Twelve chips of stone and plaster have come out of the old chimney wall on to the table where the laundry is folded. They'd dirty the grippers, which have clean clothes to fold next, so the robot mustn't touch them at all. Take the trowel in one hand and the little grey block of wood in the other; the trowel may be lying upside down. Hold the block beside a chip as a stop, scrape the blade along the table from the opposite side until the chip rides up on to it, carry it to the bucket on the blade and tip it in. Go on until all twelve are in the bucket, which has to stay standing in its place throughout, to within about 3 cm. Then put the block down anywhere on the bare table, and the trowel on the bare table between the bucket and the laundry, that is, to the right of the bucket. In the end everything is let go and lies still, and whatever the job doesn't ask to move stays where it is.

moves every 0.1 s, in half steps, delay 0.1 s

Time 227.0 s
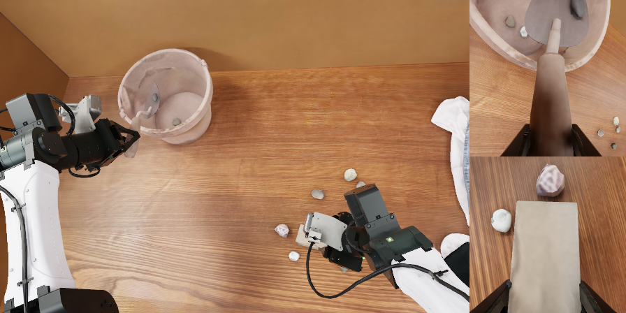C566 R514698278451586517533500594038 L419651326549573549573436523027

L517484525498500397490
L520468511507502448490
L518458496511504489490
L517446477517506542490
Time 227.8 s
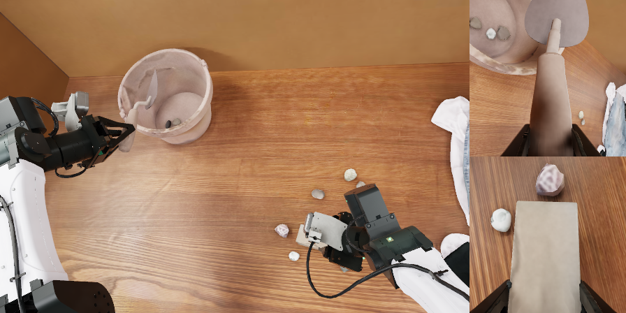C566 R514698278451586517533500594038 L424641322547568556578438509027

L551534368503516576490
L553546364501518571490
L551542365503518568490
L546562379505522561490
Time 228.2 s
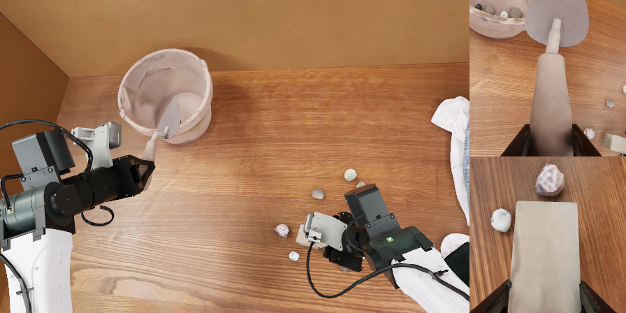C566 R514698278451586517533500594038 L436643300529579555595469495027

L542586392505522552490
L539616406500524545490
L539632412499526541490
L537634416500526540490
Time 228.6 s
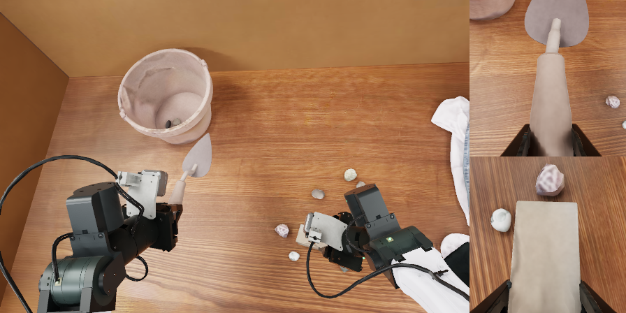C566 R514698278451586517533500594038 L449659283521581555596492474027

L537632419502526538490
L536630423503526537490
L533630426503524537490
L525618440502514533490
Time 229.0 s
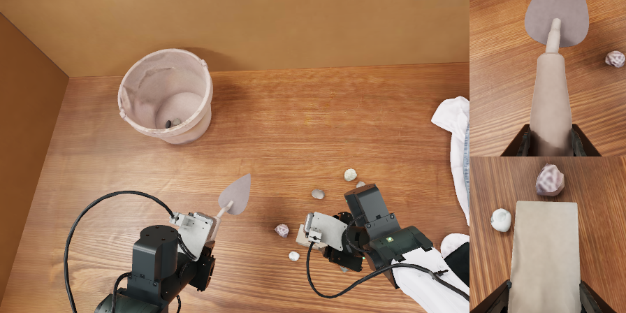C566 R514698278451586517533500594038 L459676271523582553589505454027

L517608455502504527490
L503592477503492520490
L494582489503486514490
L483558494502484513490
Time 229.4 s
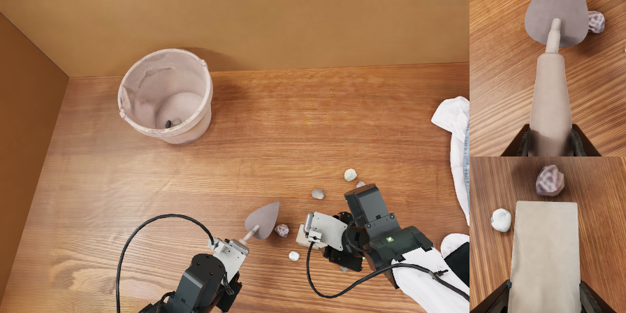C566 R514698278451586517533500594038 L466689266523581554584512446027

L476542493499484513490
L473530496499486510490
L476522499500488508490
L476522496500490508490
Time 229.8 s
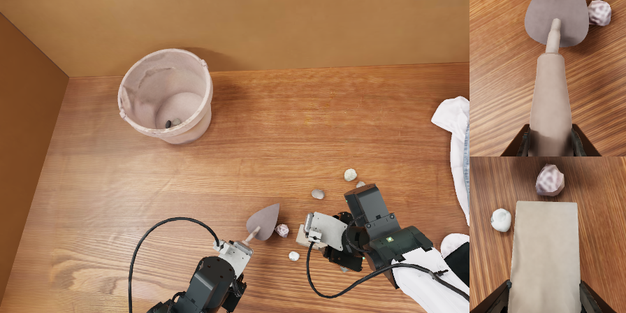C566 R514698278451586517533500594038 L466692266520583552584513448027

L477522495500490508490
L480518497501490507490
L486508500503494506490
L494502500
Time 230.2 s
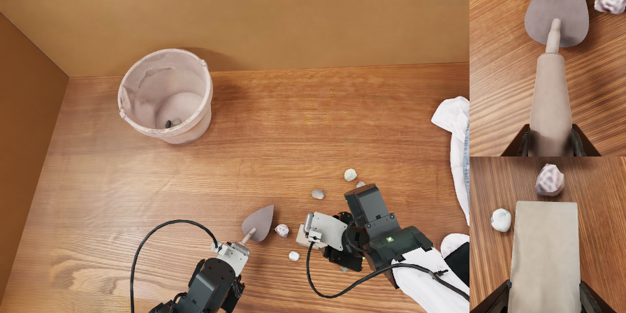C566 R514698278451586517533500594038 L463695265515584553586515452027

hold
hold
hold
hold
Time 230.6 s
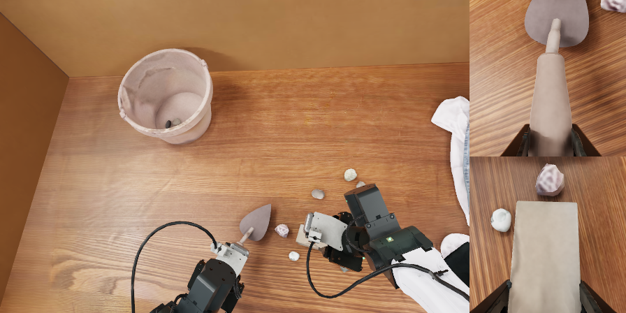C566 R514698278451586517533500594038 L463695265514583554586517452027

hold
R483512506 L501512501
R469524512 L501524501
R469532512 L503530497
R472528506 L504530493
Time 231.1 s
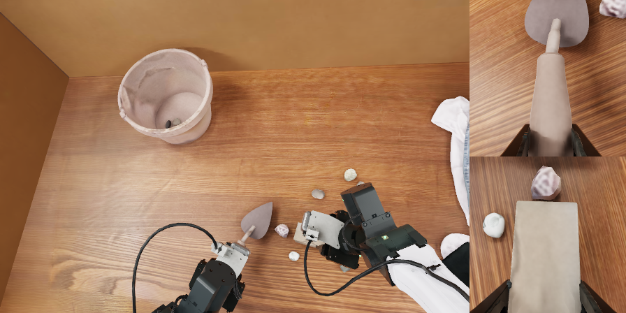C566 R512702279451585517532500595038 L464696266516581556586516452027

R482516507 L508530491
R487508504 L510530493
R492502503 L506522494
R494502503 L501512496
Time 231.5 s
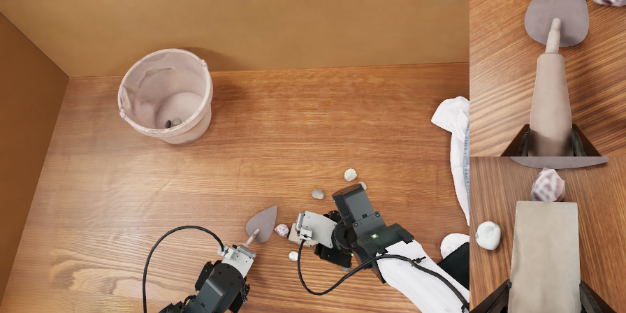C566 R510704280451585517532500595038 L466700265516582555586516452027

R494502503 L507512490
R494502503 L515510487
R496502501 L523508486
L525504488
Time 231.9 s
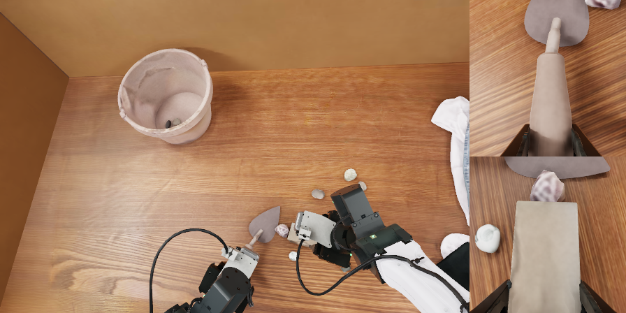C566 R509704280451585517533500594038 L468700264515581556586517452027

L530504490
L534502488494500497490
L538500487493502496490
L541498487493502496490
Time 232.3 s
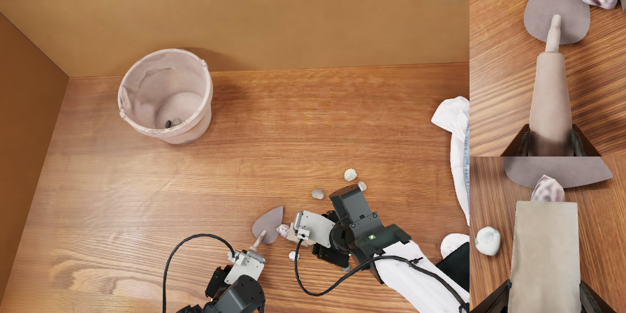C566 R509704280451585517533500594038 L471701263512581557587519455027

L545496485493504496490
L547494487493504496490
L538498487493504496490
L531496491493504496490
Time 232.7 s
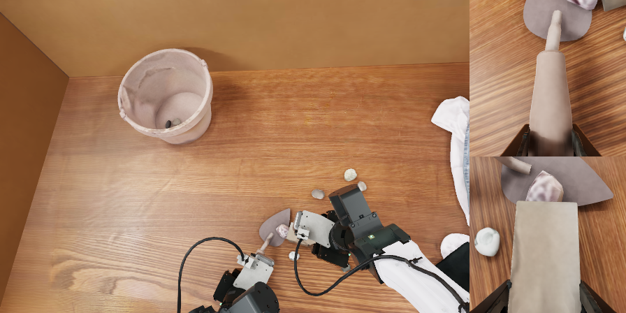C566 R509704280451585517533500594038 L475702261512582556587519454027

R506490500 L520488497493504493490
R508478497 L514482500493506490490
R517466494 L506476503490506482490
R525454494 L496472507491506477490
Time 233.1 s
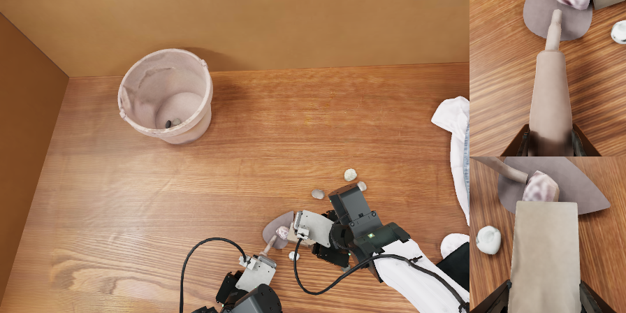C566 R510703279453587515534502594038 L476701260516583554588513454027

R530448496507500504490 L486470511490506473490
R528442503513498507490 L479478504487510473490
R523446505514496508490 L477478497486512480490
R516452501514494508490 L482470493489516486490
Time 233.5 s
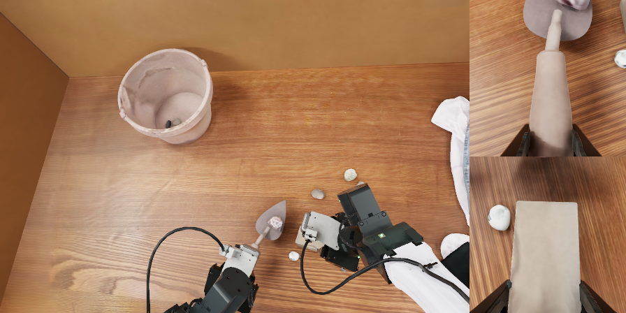C566 R515699277455588514536503593038 L470696263526582551591497458027

R507462501511494508490 L499474493494518492490
R501468501510494510490 L513472501500516492490
R500472500509496508490 L518474504501514493490
R499472501509496508490 L516476507503510494490
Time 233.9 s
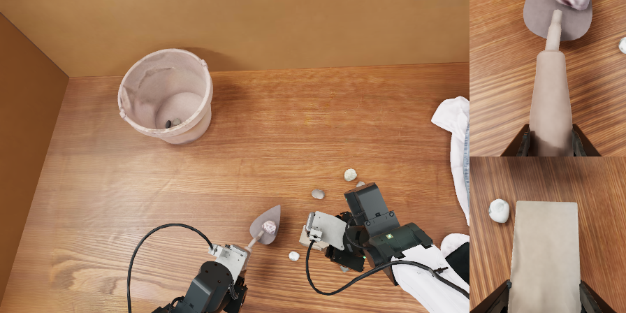C566 R516698277455588515535502594038 L469696262529583548589495455027

R497472500509496508490 L514476508503508494490
R497472500509496508490 L511476508503506494490
R497476500506496508490 L511478508503504497490
R499488496503496506490 L509484506
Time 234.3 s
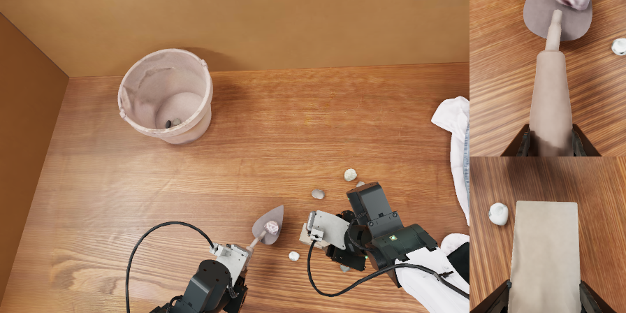C566 R516695278453586518534499594038 L470694263531582548588494452027

R497498494 L504492501
R499500496
R500502494
R501504496
